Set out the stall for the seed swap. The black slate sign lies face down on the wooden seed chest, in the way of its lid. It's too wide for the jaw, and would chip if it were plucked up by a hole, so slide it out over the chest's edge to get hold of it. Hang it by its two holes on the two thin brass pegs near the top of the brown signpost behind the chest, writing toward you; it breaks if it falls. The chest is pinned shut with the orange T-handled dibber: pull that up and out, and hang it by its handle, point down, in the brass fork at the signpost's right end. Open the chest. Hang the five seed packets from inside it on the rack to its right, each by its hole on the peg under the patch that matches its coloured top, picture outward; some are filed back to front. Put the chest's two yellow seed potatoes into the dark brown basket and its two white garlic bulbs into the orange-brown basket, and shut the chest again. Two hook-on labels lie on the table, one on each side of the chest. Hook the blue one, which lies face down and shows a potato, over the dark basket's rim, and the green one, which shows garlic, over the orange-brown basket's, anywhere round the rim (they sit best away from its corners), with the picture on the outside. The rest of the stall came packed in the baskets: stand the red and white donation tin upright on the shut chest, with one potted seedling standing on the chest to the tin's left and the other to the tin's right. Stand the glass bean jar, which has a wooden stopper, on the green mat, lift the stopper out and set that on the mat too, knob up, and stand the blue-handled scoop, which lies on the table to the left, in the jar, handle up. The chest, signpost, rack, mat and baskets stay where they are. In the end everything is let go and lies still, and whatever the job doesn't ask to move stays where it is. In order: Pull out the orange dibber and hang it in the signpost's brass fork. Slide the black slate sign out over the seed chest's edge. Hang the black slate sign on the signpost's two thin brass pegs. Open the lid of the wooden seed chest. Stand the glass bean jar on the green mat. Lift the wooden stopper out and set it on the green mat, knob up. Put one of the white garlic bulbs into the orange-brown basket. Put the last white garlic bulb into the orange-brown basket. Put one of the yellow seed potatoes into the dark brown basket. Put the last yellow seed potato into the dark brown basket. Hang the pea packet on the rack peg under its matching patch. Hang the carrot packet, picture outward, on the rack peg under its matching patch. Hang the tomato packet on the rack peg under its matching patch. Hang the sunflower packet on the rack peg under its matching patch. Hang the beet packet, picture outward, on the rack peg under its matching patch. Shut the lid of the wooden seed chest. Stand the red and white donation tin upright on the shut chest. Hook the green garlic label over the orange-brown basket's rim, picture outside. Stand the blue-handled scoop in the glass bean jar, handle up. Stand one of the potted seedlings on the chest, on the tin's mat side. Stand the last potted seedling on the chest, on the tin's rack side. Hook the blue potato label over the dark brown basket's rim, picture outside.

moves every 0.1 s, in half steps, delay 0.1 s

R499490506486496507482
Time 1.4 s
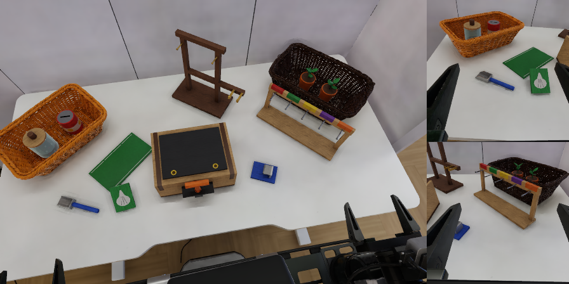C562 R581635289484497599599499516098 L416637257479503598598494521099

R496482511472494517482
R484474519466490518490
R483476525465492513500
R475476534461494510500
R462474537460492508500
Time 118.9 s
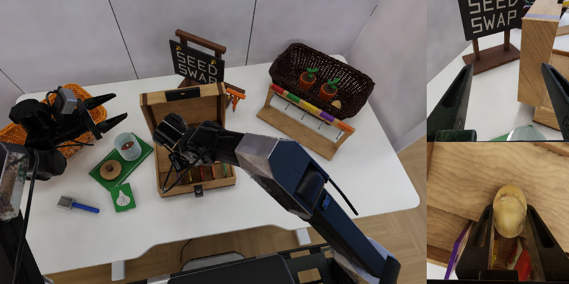C562 R482674332480592535586500551031 L440641352583506556556500417071

R500500500500500500470
R500462498
R503422496
R510392490
R520384482503500505490
R547398491502504502490
R566414507500510502490
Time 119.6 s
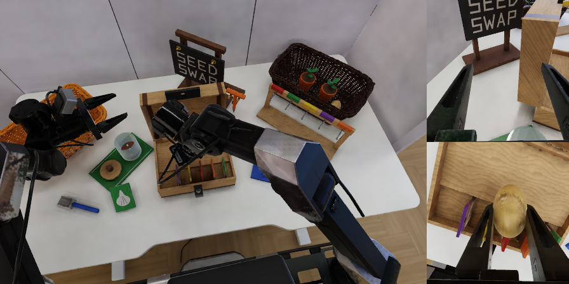C562 R487656329481592534586499550031 L440641352583506556556500417071

R574444529498514500490
R568466538498514500490
R563478541498514500490
R540488524498508498490
R542492525496508497490
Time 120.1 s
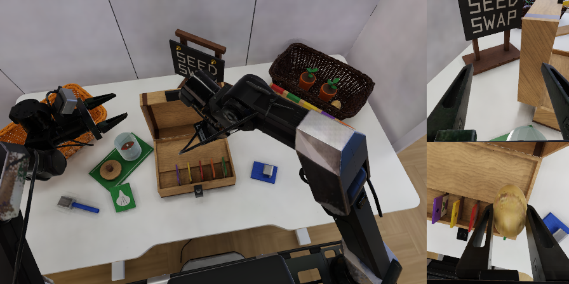C562 R502645336485592535591500540031 L440641352583506556556500417071

R549490530496510499490
R561488543496516499490
R543490529498510500490
R539492528498508500490
R549494532498510500490
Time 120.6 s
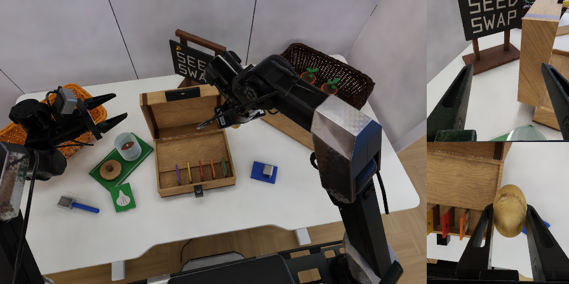C562 R514644344490594533595499532031 L440641352583506556556500417071

R563494541498516500490
R543496527498512500490
R540496524496510499490
R547496530496510499490
R563500541496514497490
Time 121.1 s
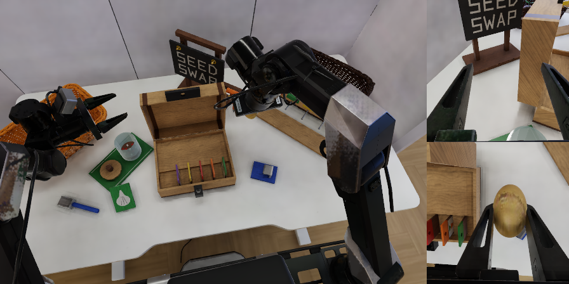C562 R525642351493594532597499523031 L440641352583506556556500417071

R545502530496510497490
R542500523496510499490
R552500525496512501490
R569500530496514499490
R549500522498510500490
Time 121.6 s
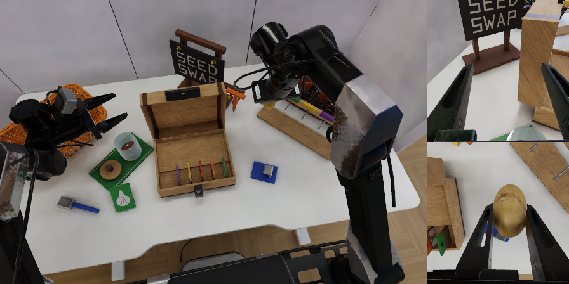C562 R538642358497596529599499513031 L440641352583506556556500417071

R544500513498510502490
R555500511496512501490
R574502515494516499490
R553502511496510499490
R547500508498508502490
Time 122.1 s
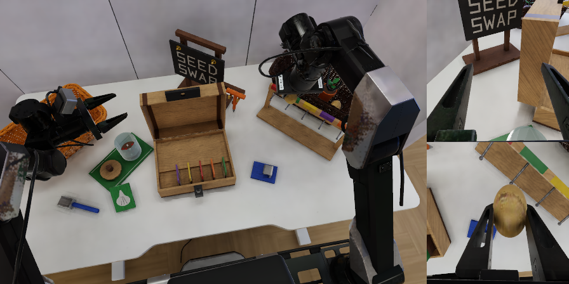C562 R553643362501596527600499502031 L440641352583506556556500417071

R556502507496510501490
R575504511494516501490
R551502508498512502490
R547506510498510502490
R556508507496510501490
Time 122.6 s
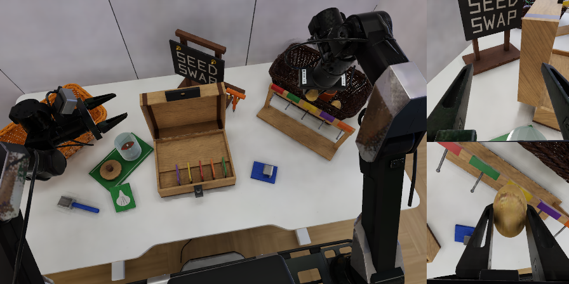C562 R566644364502597524600500493031 L440641352583506556556500417071

R573508511496514501490
R552506506496512501490
R547510508496510501490
R555514511496510501490
R573518513496514501490
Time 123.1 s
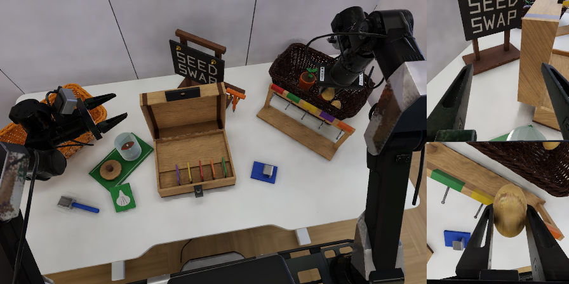C562 R580645366503598520599500484031 L440641352583506556556500417071

R551512508498512502490
R538524514498508502490
R538538522498506502490
R546550526496508501490
R533560527498508502490
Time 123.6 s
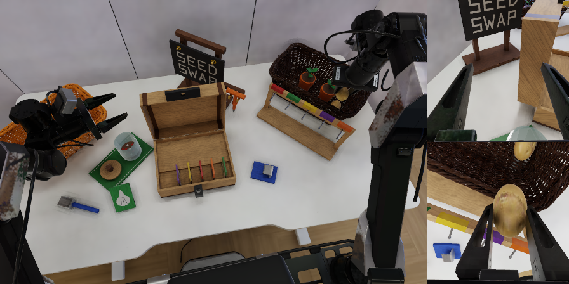C562 R592651370504598518597500476031 L440641352583506556556500417071

R512566529
R499568524
R497544516
R496538507
R495540503
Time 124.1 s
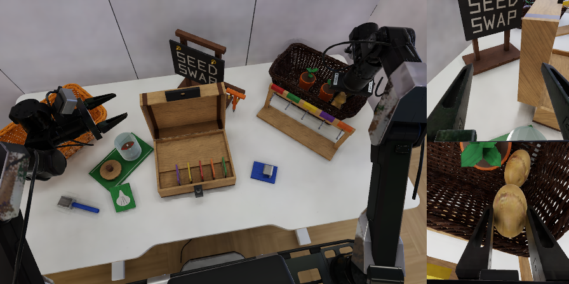C562 R596665376504598518596501473031 L440641352583506556556500417071

R496538497
R496526499
R496518499
R496516499
R496514501
